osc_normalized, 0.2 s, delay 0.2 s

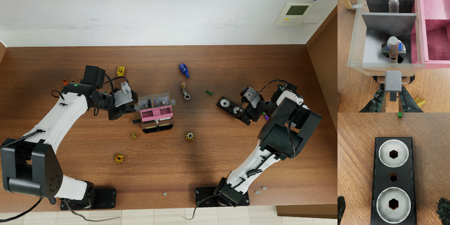R 362 -376 52, 39 51 -76, 79 -62 -1, 93. L 310 85 160, 13 -68 -72, -98 -18 -1, 14. Camera -46 -36 878, 43 -2 -90, -2 -100 2

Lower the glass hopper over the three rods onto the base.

[0.000, 0.000, 0.000, 0.000, 0.000, 0.000, -1.00, -0.006, 0.004, -0.056, -0.003, -0.011, 0.000, 1.00]
